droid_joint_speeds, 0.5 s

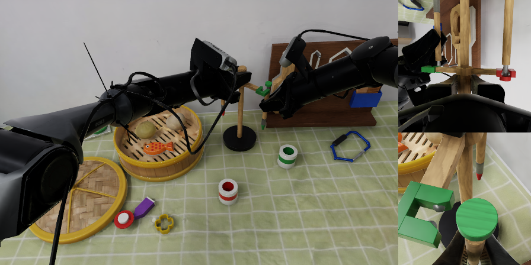R joints 5 125 -98 57 50 -84, 514 -108 133, 35 68 -64, 89 -46 0, 9. L joints -19 131 -102 73 -40 -63, 536 -53 199, 50 -85 -18, 86 51 0, 19. Camera 18 20 539, 71 4 -70, -1 -100 -7

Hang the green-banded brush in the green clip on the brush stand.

[0.02, -0.03, 0.04, 0.01, -0.03, -0.01, 1.00, 0.00, 0.00, 0.00, 0.00, 0.00, 0.00, 0.94]
